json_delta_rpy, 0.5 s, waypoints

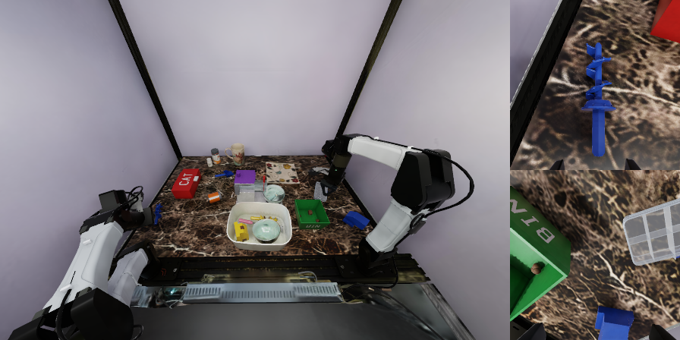R 279 -338 132, -10 2 -99, 72 -69 -9, 74. L 173 479 81, 55 20 -81, 33 -94 -1, 42. Camera -170 14 643, 76 -1 -65, -1 -100 0

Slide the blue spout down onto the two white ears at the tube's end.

{"right": {"position": {"x": -48.9, "y": -74.8, "z": -19.9}, "rotation": {"roll": -12.0, "pitch": 7.1, "yaw": -4.3}}}
